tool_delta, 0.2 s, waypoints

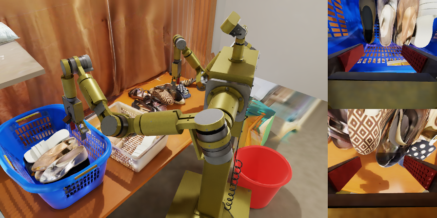R 87 833 1497, 0 100 1, 35 -1 94, 83. L -399 723 850, -7 100 5, -73 -9 68, 80. Camera 966, 0 56 83, 100 0 0

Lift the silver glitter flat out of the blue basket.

R502499499 L540509543498500501502
